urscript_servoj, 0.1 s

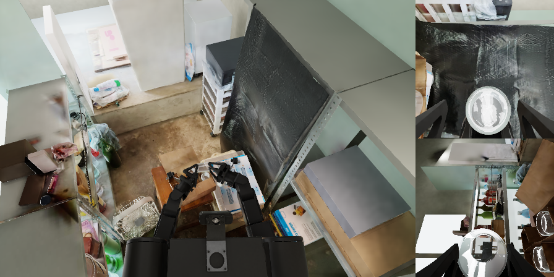R joints -10 4 13 -92 -96 -11 45, 458 -9 171, 53 85 0, 0 0 -100, 50. L joints 1 -7 -15 103 97 12 -16, 446 61 166, 84 -54 -1, 1 0 100, 74. Camera -110 39 1289, 55 -3 -84, -3 -100 2
servoj([-0.1808, 0.0699, 0.2280, -1.6013, -1.6739, -0.1847, 0.7829]) # right
rq_move(129) # right
servoj([0.0095, -0.1158, -0.2662, 1.7903, 1.6888, 0.2051, -0.2726]) # left
rq_move(67) # left

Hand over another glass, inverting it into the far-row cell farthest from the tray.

rq_move(156) # right
servoj([0.0167, -0.1152, -0.2685, 1.7932, 1.6849, 0.2120, -0.2714]) # left
